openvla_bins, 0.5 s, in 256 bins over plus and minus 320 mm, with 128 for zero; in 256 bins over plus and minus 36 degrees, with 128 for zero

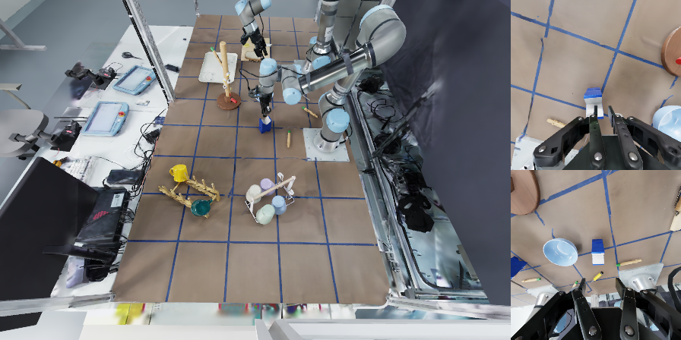R 63 -749 1346, 46 56 69, 30 -83 48, 64. L 52 -338 1211, -2 48 88, -32 -83 45, 24. Camera 1015, 3 -49 -87

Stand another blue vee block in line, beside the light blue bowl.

128 128 128 128 128 128 186 128 127 128 127 129 130 70
